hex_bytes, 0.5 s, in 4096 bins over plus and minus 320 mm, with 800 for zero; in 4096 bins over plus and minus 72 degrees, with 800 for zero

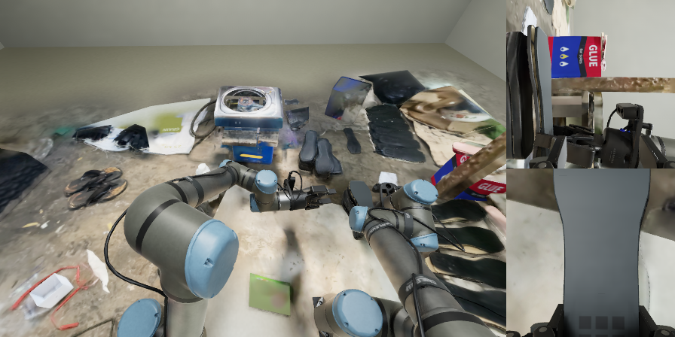R 490 809 396, 2 98 21, 100 0 -6, 63. L 312 708 444, 99 0 12, 0 -100 0, 66. Camera 928, 0 77 64, 100 0 0

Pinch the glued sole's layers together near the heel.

7E680885780871B80DB9C8008008008008008003EE
